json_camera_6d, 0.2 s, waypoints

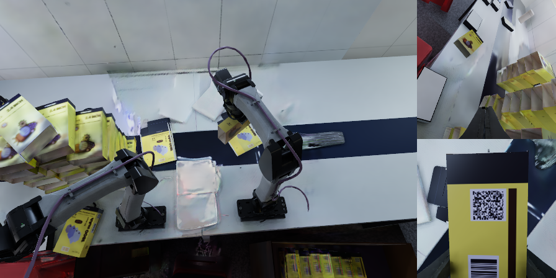R 134 -98 864, 32 18 93, 66 67 -35, 44. L -576 245 528, -92 10 39, -23 -92 -32, 0. Camera 968, -1 -46 -89
{"right": {"position": [0.134, -0.098, 0.864], "rotation": [0.684, -0.723, -0.094, 0.655, 0.667, -0.355], "gripper": 0.044}, "left": {"position": [-0.576, 0.245, 0.528], "rotation": [-0.325, 0.388, -0.862, -0.233, -0.917, -0.325], "gripper": 0.000}}

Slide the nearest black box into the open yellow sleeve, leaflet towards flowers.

{"right": {"position": [0.136, -0.098, 0.863], "rotation": [0.679, -0.726, -0.104, 0.655, 0.664, -0.359], "gripper": 0.033}, "left": {"position": [-0.599, 0.282, 0.573], "rotation": [-0.376, 0.460, -0.804, -0.305, -0.881, -0.361], "gripper": 0.000}}
